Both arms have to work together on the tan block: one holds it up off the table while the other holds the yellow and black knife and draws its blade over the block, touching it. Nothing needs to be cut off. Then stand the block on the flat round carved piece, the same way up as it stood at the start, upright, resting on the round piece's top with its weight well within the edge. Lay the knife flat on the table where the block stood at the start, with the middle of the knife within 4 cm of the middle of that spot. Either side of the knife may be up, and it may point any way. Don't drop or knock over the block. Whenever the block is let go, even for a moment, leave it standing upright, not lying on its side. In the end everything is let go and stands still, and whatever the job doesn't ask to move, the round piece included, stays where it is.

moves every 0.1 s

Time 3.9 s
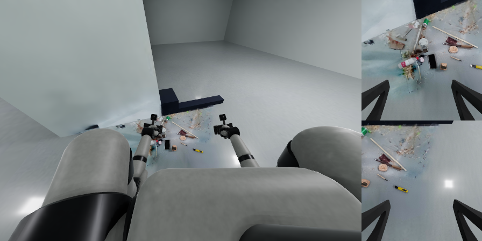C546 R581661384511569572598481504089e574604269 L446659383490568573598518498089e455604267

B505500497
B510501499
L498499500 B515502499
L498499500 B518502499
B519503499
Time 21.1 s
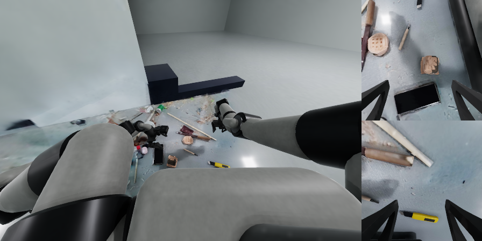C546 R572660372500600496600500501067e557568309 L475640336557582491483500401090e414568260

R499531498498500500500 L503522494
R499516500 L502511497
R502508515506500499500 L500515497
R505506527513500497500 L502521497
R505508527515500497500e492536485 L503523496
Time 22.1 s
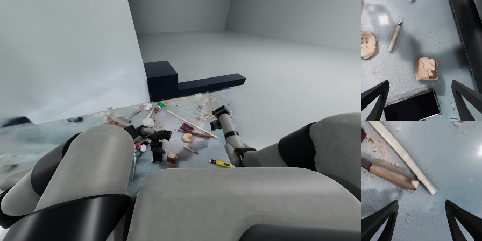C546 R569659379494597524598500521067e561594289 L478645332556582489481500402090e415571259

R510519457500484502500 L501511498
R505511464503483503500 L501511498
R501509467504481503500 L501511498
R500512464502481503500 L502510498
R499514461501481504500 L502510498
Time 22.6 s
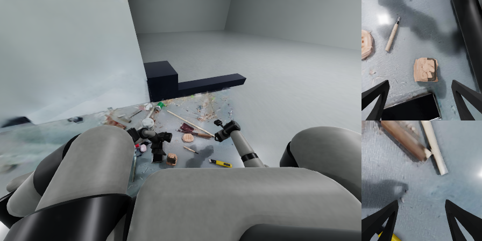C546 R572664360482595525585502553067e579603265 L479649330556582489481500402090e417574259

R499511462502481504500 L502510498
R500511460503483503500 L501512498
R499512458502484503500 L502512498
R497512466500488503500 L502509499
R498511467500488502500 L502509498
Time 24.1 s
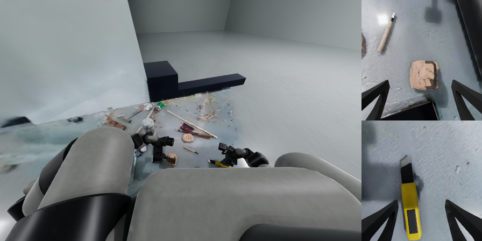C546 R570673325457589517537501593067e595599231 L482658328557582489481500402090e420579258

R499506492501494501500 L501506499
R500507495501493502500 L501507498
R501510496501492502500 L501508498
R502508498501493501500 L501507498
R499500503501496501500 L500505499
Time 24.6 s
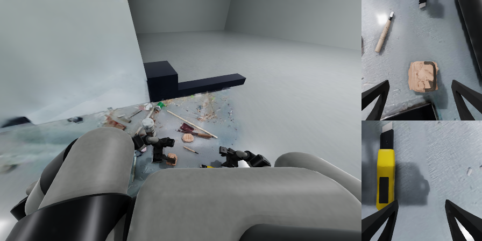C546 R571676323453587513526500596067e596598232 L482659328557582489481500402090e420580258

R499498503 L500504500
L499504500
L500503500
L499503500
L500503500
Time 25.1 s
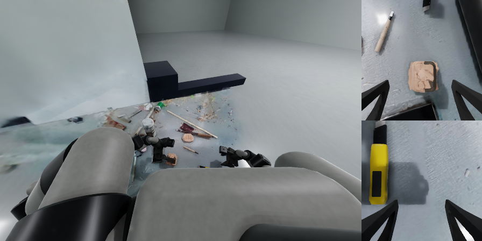C546 R571676324453587513526500597067e597597232 L482660328556582489481500402090e420580258

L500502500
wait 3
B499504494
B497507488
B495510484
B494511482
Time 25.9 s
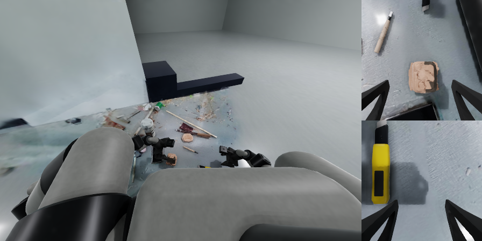C546 R571676324453587513525500597067e597597233 L482660328556582489481500402090e420580258

R500502499 B493511481
B493512481
B492512482
B492512481
B492512482
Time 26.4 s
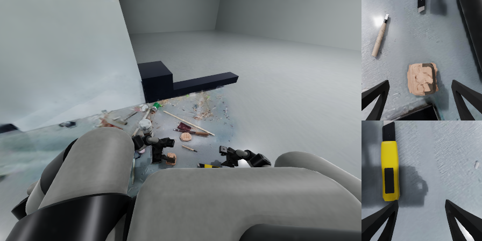C546 R571676324453587513525500597067e597597233 L482660328556582489481500402090e420580258

B493512482
B493512481
B493512481
B492512481
B492512481
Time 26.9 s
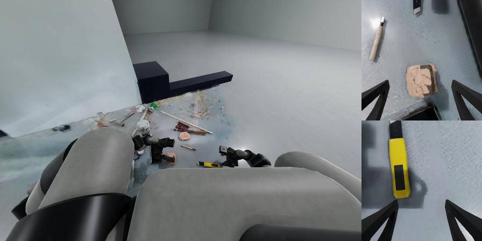C546 R571676324453587513525500597067e597597233 L482660328556582489481500402090e420580258

B492512482
B493512482
B493512482
B495509487
B496505493
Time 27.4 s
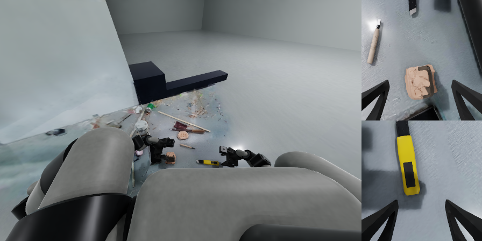C546 R571676324453587513525500597067e597597233 L482660328556582489481500402090e420580258

hold
hold
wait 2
R485501500500497500494 L500505501500497500500
R470502499500494500494 L500509501499494500500
R473501501501494499500 L501508500499495500500
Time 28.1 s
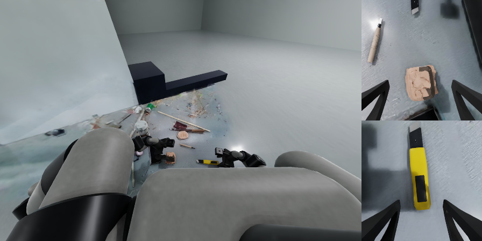C546 R562677321450586508519501598060e596598234 L483661328557582492485500401090e421581257

R477499505502495499500 L501509500499494500500
R475499505501494498500 L500511501500493500500
R474499504501494499500 L501510500499494500500
R486504505501497499500 L500515500499496500500
R495509505 L499520501
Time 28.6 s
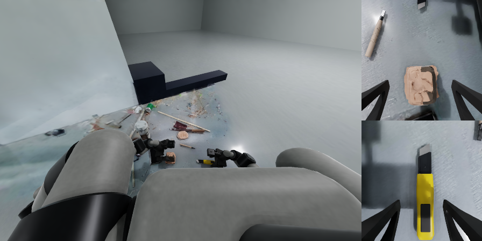C546 R552678321451587504510501599060e594599237 L482667329557582496493500400090e422583256

R495511504501499499500 L500521499500498500500
R495508503 L502515499
R499505505 L502511500
R501505506 L501511500
R501505505 L501510500
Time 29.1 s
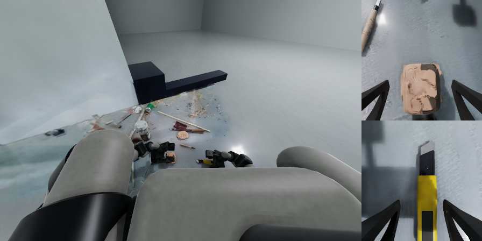C546 R550683321451587504510501600060e593600238 L482673328557582497495500400090e426587256

R500504505 L501509500
R501504505 L501509500
R501505504 L501509500
R501504504 L501507500
R500501504 L501504500
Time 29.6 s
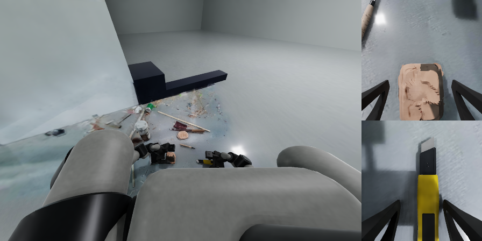C546 R550685321451587503510501600060e592601239 L483676328557582497495500400090e427589257

R501500505
R501499505
R500499505
R500500505
R500500504
hold
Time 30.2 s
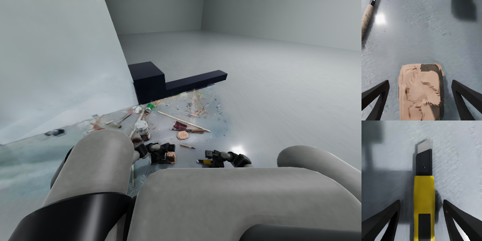C546 R550684322452587505510500600060e592601239 L483677328557582497495500400090e428589257

hold
hold
R501501500500500500460 L500501500500500500460
R501501500500500500460 L500501500500500500460
R501501500500500500460 L500501500500500500460
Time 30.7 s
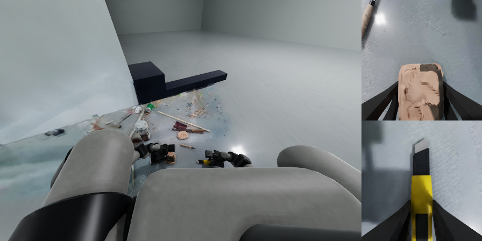C546 R550684322452587505510500600029e592601239 L483677328557582497495500400054e428589257

R500501500500500500472 L500501500500500500460
R500501499500500500472 L500501500500500500460
R500501500500500500472 L500501500500500500460
L500501500499500500460
R500486500 L500489500
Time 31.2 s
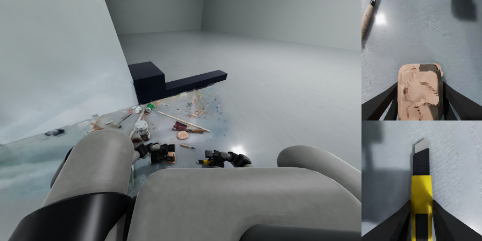C546 R550683322452587505510499600029e592601239 L483676328557582497495500400053e427588256

R500472500499500501490 L500477499500499499490
R494458501494501507490 L503464502504498492490
R489455500489502512490 L503463504506497485490
R479464504488502513490 L501474505506496485490
R474474510489501512490 L505482506506496486490
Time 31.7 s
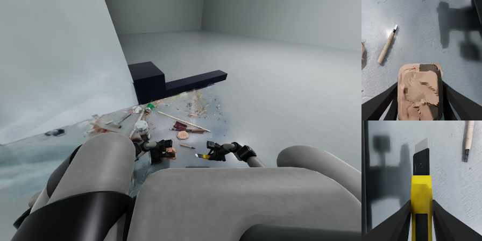C546 R545665324440580496511513598029e594599240 L485662330571571505500508400053e422584253

R476479513492501511490 L507487505505497488490
R475480513492502511490 L505489507504496488490
R473481513490502511490e497501524 L506488510505496486490
R473481512492501511490e499499524 L506488510505496487490
R478481514493501509490 L507489509505496488490
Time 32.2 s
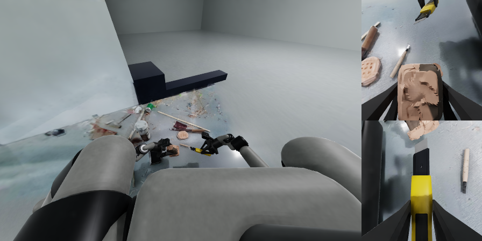C546 R533656331427567488511529595029e591600251 L488657333583553514507516402053e424588250

R479485512493502509490 L506489510505496488490
R476486508493501509490 L505491509504496490490
R481489506494501508490e499497516 L503492508503497492490
R490493503496500505490e506494512 L501493506502498495490
R494499503 L499496504
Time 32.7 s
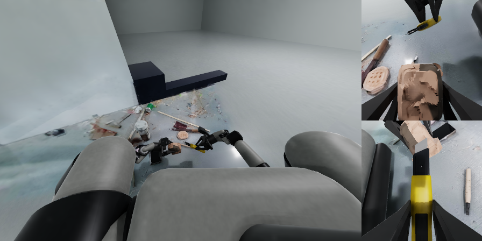C546 R524651334420557484508538592029e589600258 L490654335589542520512520403053e428591250

R494503502 L499497503
R490503501498500501490 L499497503
R490502502 L499497503
R492502503499501501490 L500498502
R493502502e501498506
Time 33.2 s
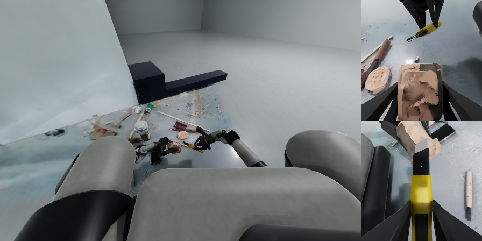C546 R521653335419556483509540591029e588601260 L490654336589541521513520403053e428591250

R493503501499500501490e502497507
R495500501
hold
hold
hold
hold
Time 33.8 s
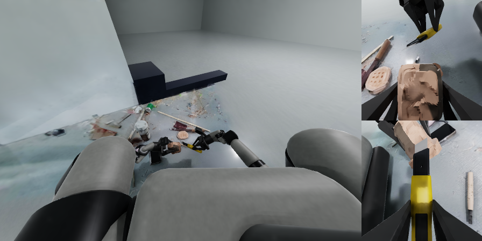C546 R519654335419556482509541591029e588600261 L490653336589541521514520403053e428591250

R495503499
R491506497
R488508495
R488508495
R492509492
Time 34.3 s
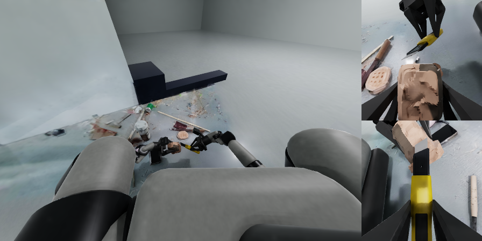C546 R515655334418555483509541591029e586601261 L490653336589541521514520403053e428591250

R495508488
R497508484
R498508483
R499508483
R500508484
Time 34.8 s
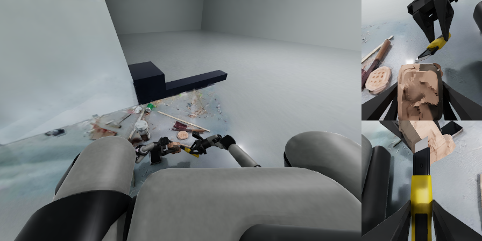C546 R515657329418555483509541591029e587602257 L490653336589541521514520403053e428591250

R499506486
R499505491
R499505491
R499505489
R499505487
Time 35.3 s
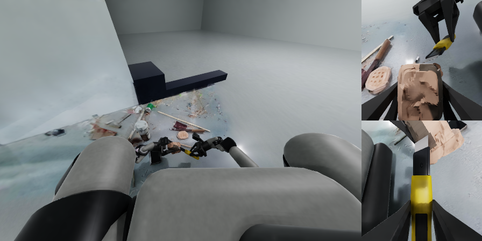C546 R515658326418555483509541591029e588602255 L490654336589541521514520403053e428591250

R499505488
R499505492
R499504494
R499504495
R499504495
R499504495
R499503495
R499503496
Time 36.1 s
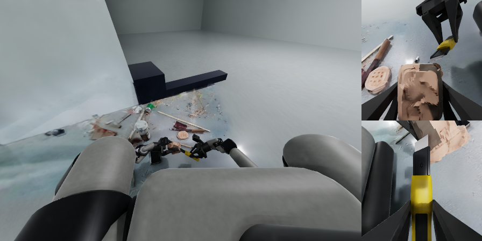C546 R515659324418555483509541591029e589601253 L490654335589541521514520403053e428592250

R499502497
R499502497
R500502498
R500502498
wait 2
R511496494502498499490 L502501505499499500490
R522491490504496497490 L503501509498497502490
R529490494508493494490 L506504522495491505490
R529490500511490493490 L510509530492487508490
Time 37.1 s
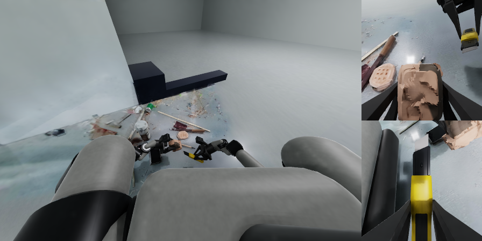C546 R522656320422560481503534594029e594598250 L492654342585546526522515403053e429592252

R526493507512489492490 L512509534492487509490
R528496514513489491490 L512507535493487509490
R527495521513489491490 L511507536493487509490
R527495526513489491490 L512507535492487509490
R527497526514489491490 L511507536492486509490
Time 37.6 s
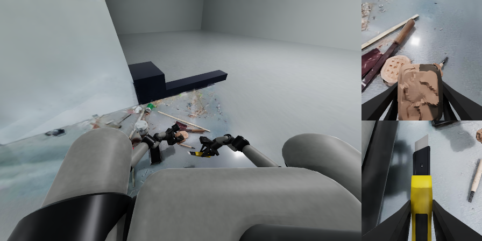C546 R533656325435574481487514598029e601593254 L498657359570562536542505409053e437595262

R526497525514489491490 L509508536492486509490
R526497524513490491490 L510509535492486509490
R527496525513490491490 L511509535492486510490
R526495525513489491490 L511509533492486510490
R526495525513489490490 L511508532492486509490
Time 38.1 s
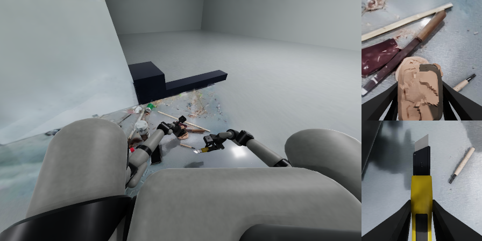C546 R544656334449585486469497595029e604588259 L503661376549577540563499423053e452595278

R526495526513490491490 L508512525494490507490
R524495524512491492490 L506514518496494504490
R518495519509494494490 L500513509498496503490
R512494516509495495490 L495514505499498503490
R510495515509495495490 L495516503
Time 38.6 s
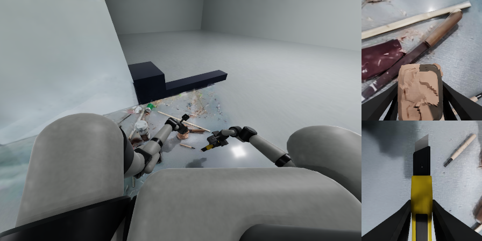C546 R552656339461592493455487588029e605585262 L507666383543582539569498428053e462593286

R509495514508495495490 L494516501
R507494513507496497490 L495514500
R505494512506498498490 L495510501
R505495510505498497490 L495509500
R504495509505497497490e504494504 L494510501
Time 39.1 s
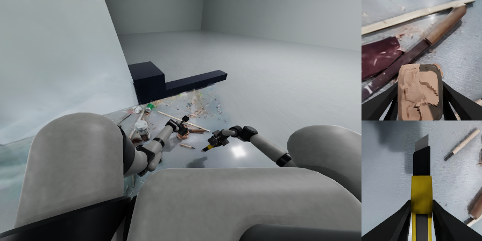C546 R554657341465594497449484584029e606584262 L507670383543582538569498427053e465592288

R502494509506496497490 L493512500
R503492510507497497490 L493512499
R502492510505498498490 L494509500
R502494508503499499490 L495506500
R503495508 L494504500
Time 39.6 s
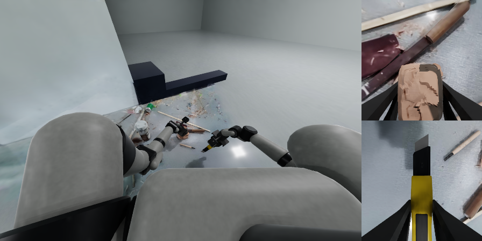C546 R554656341468595500445482581029e607583262 L507673383543582538569498428053e466592289

R502495508 L494503500
R503495508 L494504500
R502496507 L494505499
R501498504 L495504499
R500500502 L496503499
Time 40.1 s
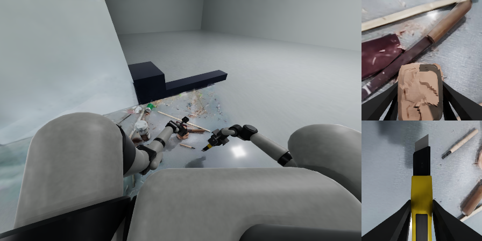C546 R554655342468595501444481581029e607583263 L507673383542582539569499428053e466592289

L497503499
L498502500
L499502499
hold
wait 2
L501501500500500500539
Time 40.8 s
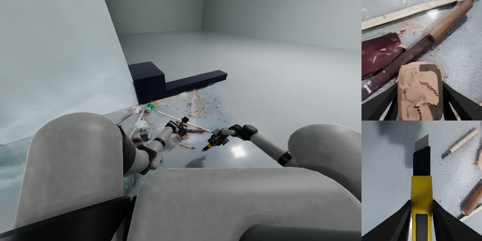C546 R554655343468595501444481581029e607583263 L506673383542582539569499428055e466592289

L501501500500500500539
L500501500500500500534
L500501500500500500513
hold
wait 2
R500500500499500501490 L499486499
